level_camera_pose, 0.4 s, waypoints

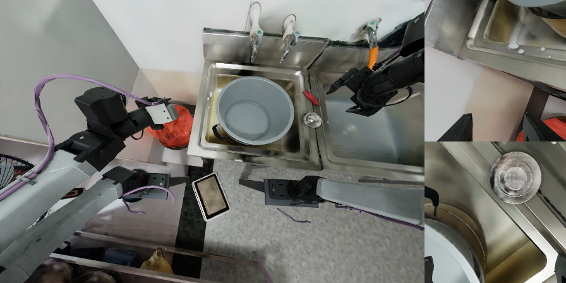R 426 347 241, 14 97 22, 65 8 -75, 80. L -153 370 239, 54 45 71, 30 68 -67, 31. Camera 542, -1 96 27, 100 1 0
R607587310514597522565508425080 L462592310554545571530568433031

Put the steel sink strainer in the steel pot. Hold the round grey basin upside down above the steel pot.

R613598313514598511533506406079 L476596309577531557500588453027
